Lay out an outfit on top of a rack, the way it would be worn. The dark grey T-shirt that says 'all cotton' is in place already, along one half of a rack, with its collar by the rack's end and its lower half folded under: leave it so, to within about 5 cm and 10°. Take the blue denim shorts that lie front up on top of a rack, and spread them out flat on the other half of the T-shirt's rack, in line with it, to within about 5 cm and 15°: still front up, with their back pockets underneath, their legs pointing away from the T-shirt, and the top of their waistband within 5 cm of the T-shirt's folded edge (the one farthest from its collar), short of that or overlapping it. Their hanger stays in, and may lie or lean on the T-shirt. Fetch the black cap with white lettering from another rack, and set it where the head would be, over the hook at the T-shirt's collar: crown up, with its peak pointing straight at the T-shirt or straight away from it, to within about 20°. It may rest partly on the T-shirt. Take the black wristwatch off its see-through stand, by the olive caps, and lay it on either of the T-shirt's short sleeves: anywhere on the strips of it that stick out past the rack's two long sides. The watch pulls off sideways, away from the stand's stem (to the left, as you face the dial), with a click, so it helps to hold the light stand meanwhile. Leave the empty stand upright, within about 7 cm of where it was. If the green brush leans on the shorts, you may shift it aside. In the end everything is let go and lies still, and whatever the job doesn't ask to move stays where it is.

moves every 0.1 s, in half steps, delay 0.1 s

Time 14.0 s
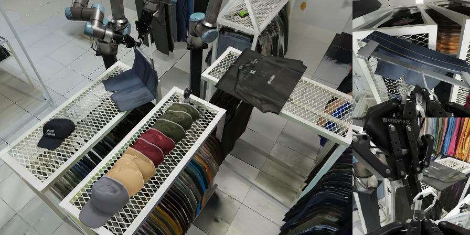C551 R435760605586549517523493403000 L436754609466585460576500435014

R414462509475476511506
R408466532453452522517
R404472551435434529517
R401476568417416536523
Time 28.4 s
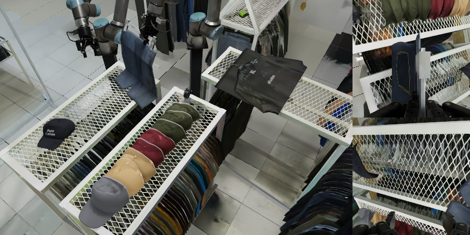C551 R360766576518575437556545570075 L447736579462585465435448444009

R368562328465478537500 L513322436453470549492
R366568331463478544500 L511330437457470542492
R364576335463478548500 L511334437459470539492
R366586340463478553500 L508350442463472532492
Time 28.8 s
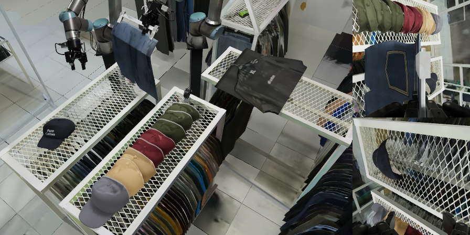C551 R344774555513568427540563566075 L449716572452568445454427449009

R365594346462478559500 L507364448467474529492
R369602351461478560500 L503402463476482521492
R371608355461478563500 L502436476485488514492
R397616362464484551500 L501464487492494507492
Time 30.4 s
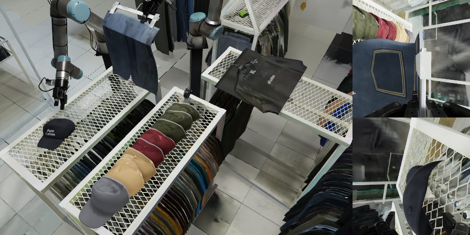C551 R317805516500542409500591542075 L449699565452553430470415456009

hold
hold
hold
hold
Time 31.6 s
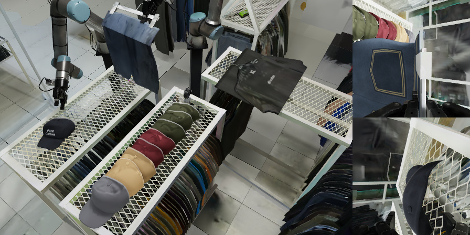C551 R318805516500542409500591542075 L449699565452553430470415456009

hold
hold
hold
hold
hold
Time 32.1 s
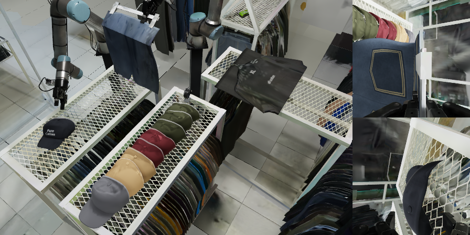C551 R318805516500542409500591542075 L449699565452553430470415456009

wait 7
L505498496
L508496493500498500492
L523490483500494500492
L535484476498492499492
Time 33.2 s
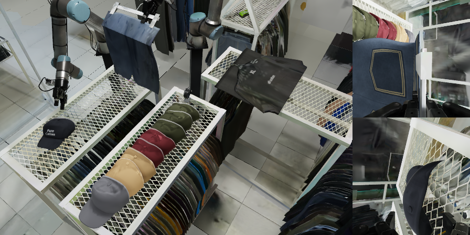C551 R318805516500542409500591542075 L450698565452553430470415456009

L557478466498486499492
L574474455497482501492
L601472445497476501492
L622470436496472502492
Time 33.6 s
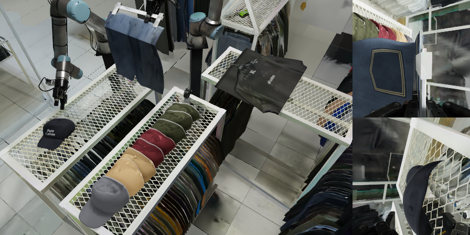C551 R318805516500542409500591542075 L457696561456552427473415456009

L652470428496466502492
L677470421495462501492
L703472416495458501492
L720474414495454501492
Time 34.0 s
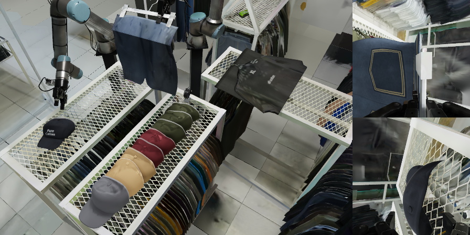C551 R318805516500542409500591542075 L476692552467550420480414454009

L739478418493452500492
L750484422493452500492
L759492430493452500492
L767498436493452500492
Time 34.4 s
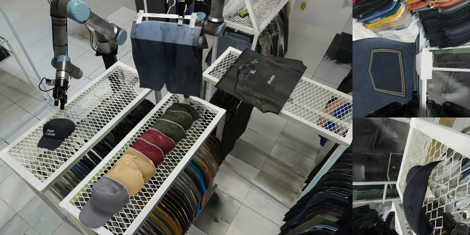C551 R318805516500542409500591542075 L505690542483548414490412453009

L771504446493452500492
L773508454493452500492
L774512464494452499492
L775516471494452499492
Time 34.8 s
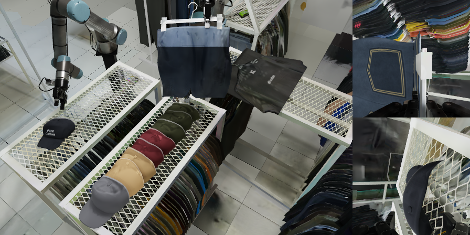C551 R318805516500542409500591542075 L541690535503545411500411455009

L776518481494454499492
L776522490494454499492
L777524500494456499492
L776526509494456499492
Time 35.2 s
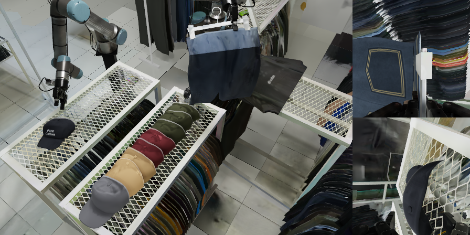C551 R318805516500542409500591542075 L570692533519543412507410458009

L777528516492458498492
L776530522492458498492
L775532526493458496492
L774534528493458496492
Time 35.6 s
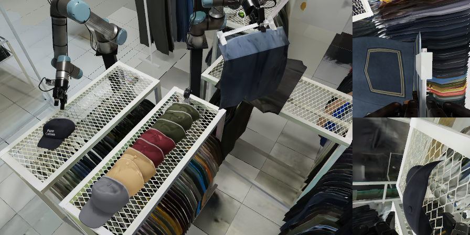C551 R318805516500542409500591542075 L603696535535540415514408463009

L773538530495460497492
L772540532495460497492
L771544531495462497492
L769546530493464496492
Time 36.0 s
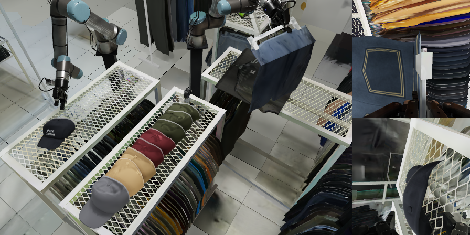C551 R318805516500542409500591542075 L640701539551537422519407468009

L764552527493466496492
L761556523493468496492
L757562518493470496492
L753568514493472496492
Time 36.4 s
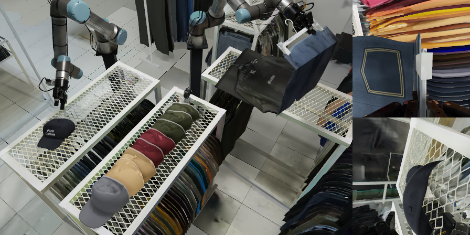C551 R318805516500542409500591542075 L668706541561534428521406473008

L746572510494476494492
L741576507494478494492
L729578502494480494492
L720580499494482494492
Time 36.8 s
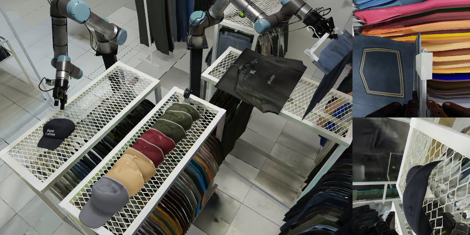C551 R318805516500542409500591542075 L700715542569531435522405478008

L700576497494484494492
L682574496496488495492
L656566497496490495492
L635560497498492496492
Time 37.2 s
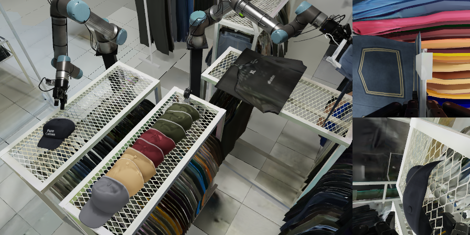C551 R318805516500542409500591542075 L723723542574527438521404482008

L615552497498494496492
L600546495498494496492
L571534497
L546524496
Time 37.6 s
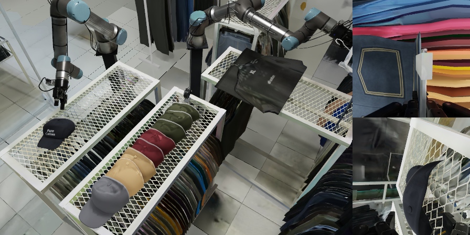C551 R318805516500542409500591542075 L735728541576526440520403484008

L526516499
L513510498
L507508500
L503506499
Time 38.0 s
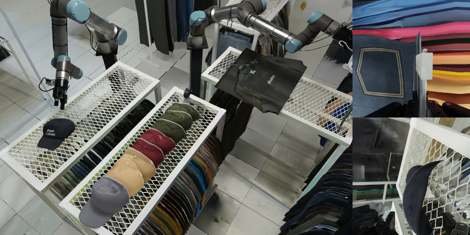C551 R318805516500542409500591542075 L737729541576525440519403484008

L503504499
hold
hold
hold
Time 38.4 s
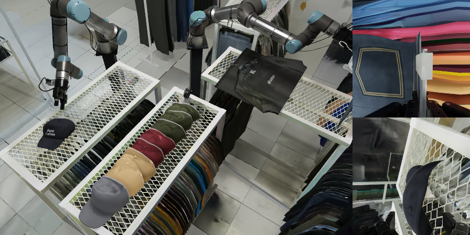C551 R318805516500542409500591542075 L738730541576525440519403484008

hold
hold
hold
hold
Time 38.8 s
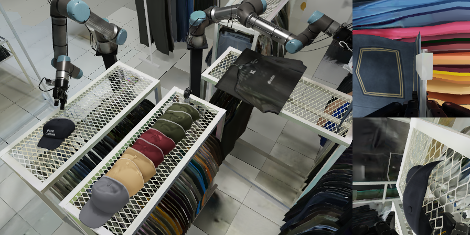C551 R318805516500542409500591542075 L738730541576525440519403484008

hold
hold
hold
hold
hold
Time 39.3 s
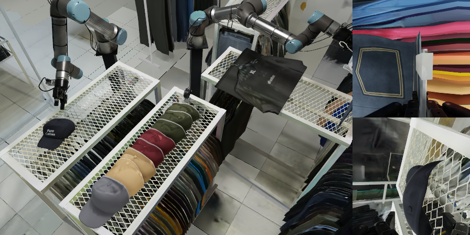C551 R318805516500542409500591542075 L738730541576525440519403484008

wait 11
L493514505501500503492
L487528511
L476534518
L467534525
L460530530502500504492
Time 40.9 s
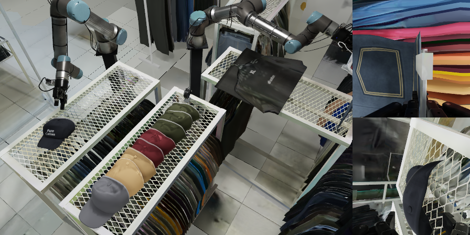C551 R318805516500542409500591542075 L735733543576526440520404483008

L456528532
L455526534
L454526536502502504492
L450526538
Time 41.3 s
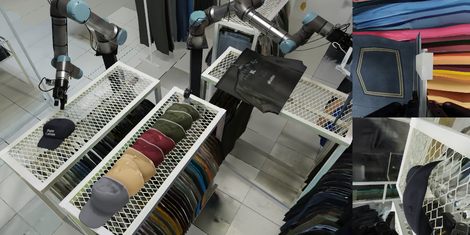C551 R318805516500542409500591542075 L731736547575528440521404483008

L447528541
L440534544502502504492
L433542549504502505492
L424548556504502505492
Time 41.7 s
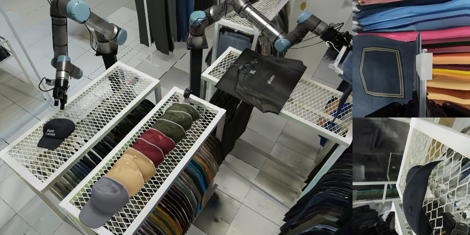C551 R318805516500542409500591542075 L725739552575529440522404482008

L416550562504502505492
L411552567504502505492
L406554571504502505492
L410554568
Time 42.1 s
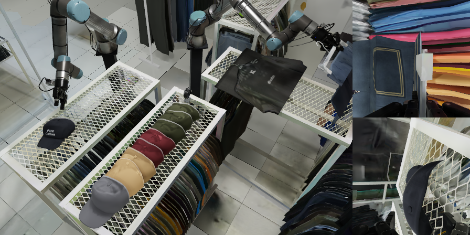C551 R318805516500542409500591542075 L713745561574531440524405480008

L412550565
L435538548
L456526532
L474516517
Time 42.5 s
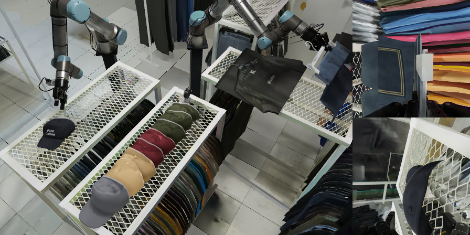C551 R318805516500542409500591542075 L705749567573532440525405479009

L486510508
L495506501
hold
L504500498
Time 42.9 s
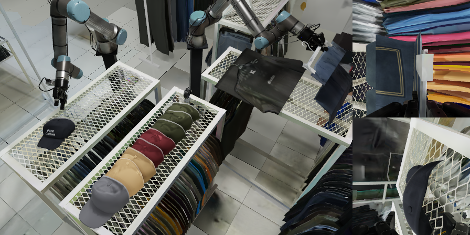C551 R318805516500542409500591542075 L703751568573532440525405479009

L505498496
L505498496
L505498496
L504502498
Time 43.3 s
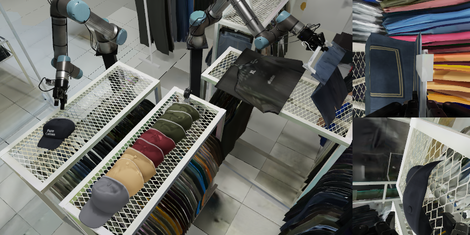C551 R318805516500542409500591542075 L703750568573532440525405479009

L503504499
L502504501
L501504503
hold
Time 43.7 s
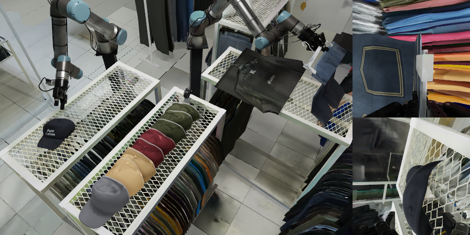C551 R318805516500542409500591542075 L704750568573532440525405479009

hold
hold
hold
hold
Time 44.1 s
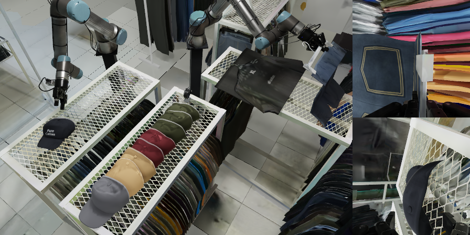C551 R318805516500542409500591542075 L704751568573533440525405479009

hold
hold
hold
hold
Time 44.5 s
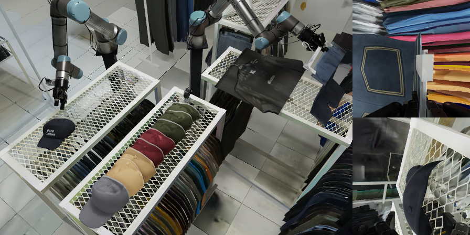C551 R318805516500542409500591542075 L704751568573533440525405479009

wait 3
L484514512501500503492
L467530525500500504492
L447550541500500507492
L431564552500500507492
L421574561502500508492
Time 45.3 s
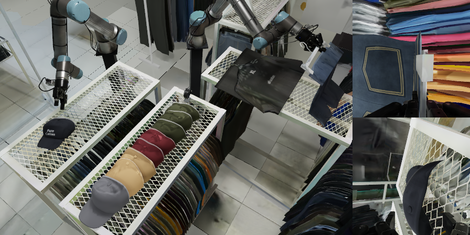C551 R318805516500542409500591542075 L700755571573534440527406479009

L414580566502500508492
L409586570502500508492
L405588573502500508492
L404590574504500509492
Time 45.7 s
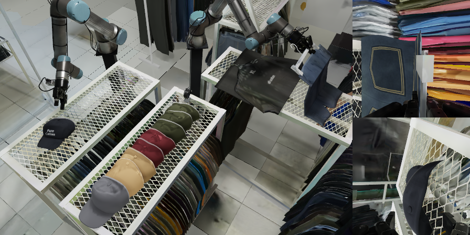C551 R318805516500542409500591542075 L688766581571537441530407478009

L404590574504500509492
L403592576505500507492
L402592575505500507492
L403592573505500507492
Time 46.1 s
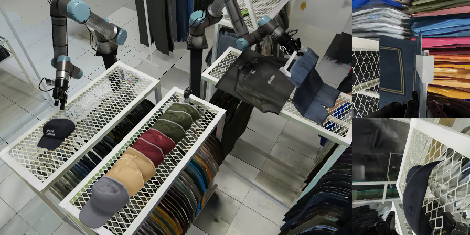C551 R318805516500542409500591542075 L678775589570540441533409477009

L404594574505500507492
L409596570506500510492
L413598568506500510492
L420602560507500511492
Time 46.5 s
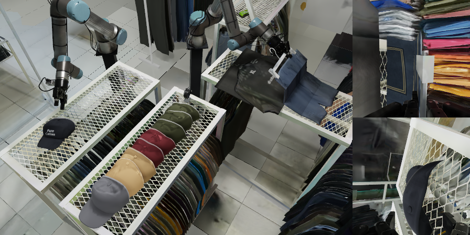C551 R318805516500542409500591542075 L666788598569544442537410474009

L427604555509500512492
L434602547509500512492
L441602542511500513492
L457576531508500509492
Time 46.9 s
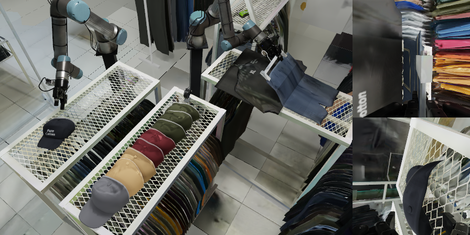C551 R318805516500542409500591542075 L659798603567549444540413472009

L472552521506500506492
L484532512
L492518507
L496512502
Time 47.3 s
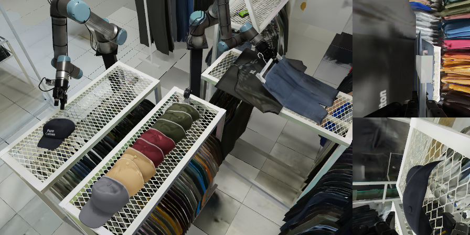C551 R318805516500542409500591542075 L656803606566551445542414470009

L497510501
L497508501
L498506499
hold
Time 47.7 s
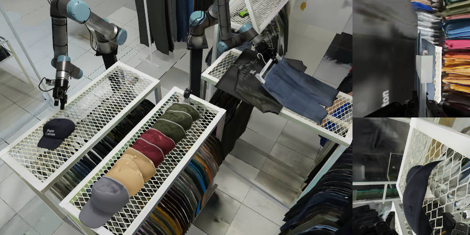C551 R318805516500542409500591542075 L655804606565552445542415470009

hold
hold
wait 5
L520502486
L540508470
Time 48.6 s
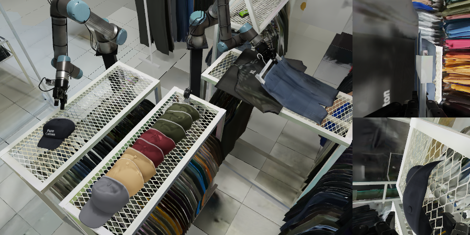C551 R318805516500542409500591542075 L655804606565552445542415470009

L561514454501502503492
L579522442
L588526435
L593528431
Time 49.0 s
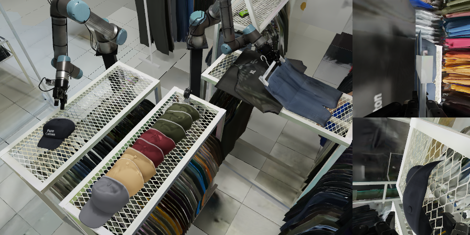C551 R318805516500542409500591542075 L663806600565552445543415470009

L593528431
L593528431
L591528434502502501492
L588530435
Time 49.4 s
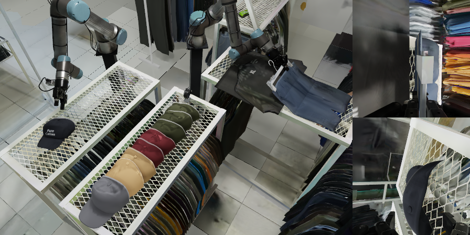C551 R318805516500542409500591542075 L675809590564553444543415469009

L586530439503500502492
L585530440
L582530441
L582530441
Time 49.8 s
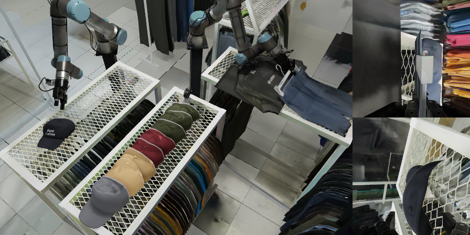C551 R318805516500542409500591542075 L685812582564554445543416468009

L577528445
L574528448503500502492
L556522463
L541514477
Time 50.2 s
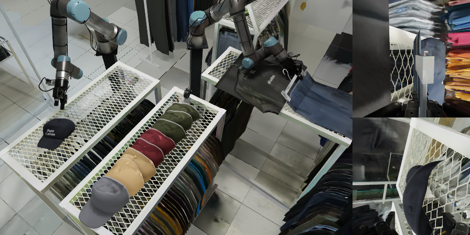C551 R318805516500542409500591542075 L691816576563555445544417467012

L500500500500500500488
L500500500500500500488
L496492502498500499490
L496492502498500499491
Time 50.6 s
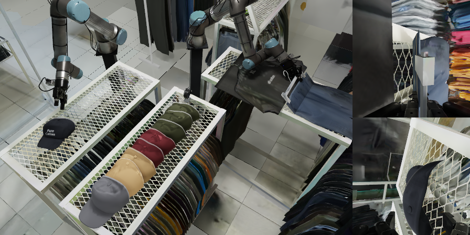C551 R318805516500542409500591542075 L691817577562556445545417466009

L496492502498500499491
L496490502498500499529
L499490502500500500529
L499492502500500500529
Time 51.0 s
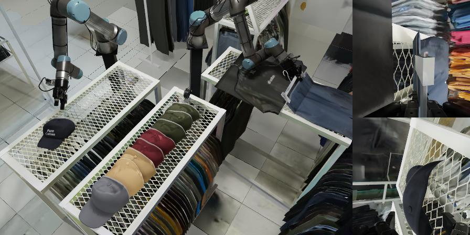C551 R318805516500542409500591542075 L691816577563555445545417467015

L500494500500500500529
L500496500500500500517
hold
L481498517
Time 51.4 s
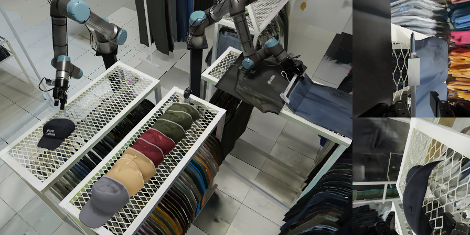C551 R318805516500542409500591542075 L691816577562556445545417467038

L465498533
R501506475 L445498552
R500512452 L432498562
R501520427 L422498571
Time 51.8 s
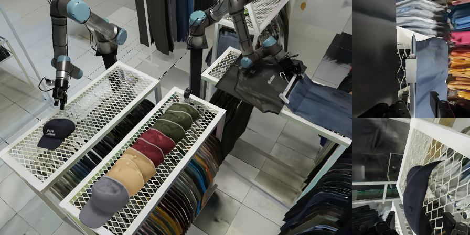C551 R317805514500542409500591542075 L685816582562556445545417467038

R502526411 L415498576
R501528402 L409486579502500501500
R501530397 L405474581505500503500
R502530400 L411430567515498513500
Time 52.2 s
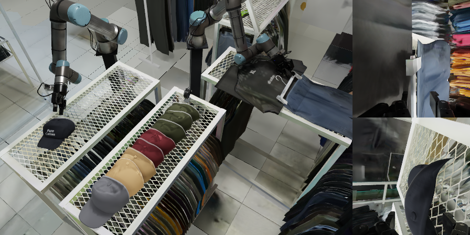C551 R317808503500542409500591542075 L675814591562556446545417466038

R502528404 L419390553525498521500
R502522428500500500460 L414362525533490535500
R503516451500500500460 L404348503539482545500
R503510471500500500460 L378374464537464556514
